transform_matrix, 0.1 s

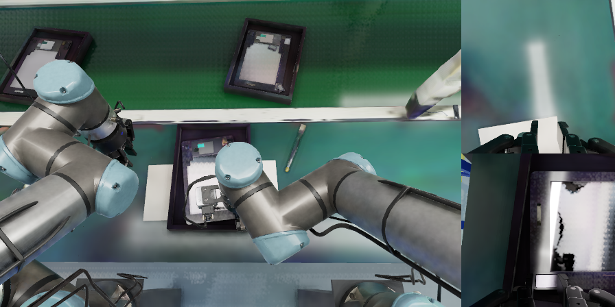R 244 -9 40, 0 0 -100, 99 13 0, 32. L 359 267 108, 0 1 -100, 98 -18 0, 26. Camera 74 -14 779, 40 3 -91, 0 -100 -4
right matrix: -0.129 0.992 0.000 0.244 0.992 0.129 0.000 -0.009 0.000 0.000 -1.000 0.040; gripper: 0.032
left matrix: 0.175 0.985 0.002 0.359 0.985 -0.175 0.006 0.267 0.006 0.001 -1.000 0.108; gripper: 0.026

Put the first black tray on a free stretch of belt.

right matrix: -0.186 0.982 0.007 0.249 0.982 0.186 0.003 -0.010 0.001 0.008 -1.000 0.066; gripper: 0.033
left matrix: 0.173 0.985 0.003 0.359 0.985 -0.173 0.005 0.267 0.006 0.002 -1.000 0.108
